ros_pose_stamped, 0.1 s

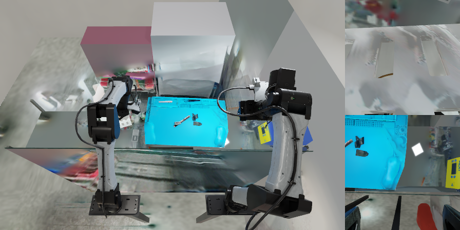R 275 -289 306, 46 2 -89, 3 -100 -1, 80. L 429 289 38, -11 34 -93, -96 -29 1, 25. Camera -104 0 886, 54 0 -84, 0 -100 0
right_pose: {position: {x: 0.2751, y: -0.2893, z: 0.3057}, orientation: {x: -0.971, y: -0.014, z: -0.239, w: 0.007}}
right_gripper: {position: 0.0798}
left_pose: {position: {x: 0.4289, y: 0.2890, z: 0.0375}, orientation: {x: -0.788, y: 0.588, z: 0.148, w: 0.106}}
left_gripper: {position: 0.0252}

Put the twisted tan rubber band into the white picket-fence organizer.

right_pose: {position: {x: 0.2751, y: -0.2892, z: 0.3057}, orientation: {x: -0.971, y: -0.015, z: -0.239, w: 0.008}}
right_gripper: {position: 0.0796}
left_pose: {position: {x: 0.4261, y: 0.2868, z: 0.0399}, orientation: {x: -0.790, y: 0.587, z: 0.138, w: 0.111}}
left_gripper: {position: 0.0214}
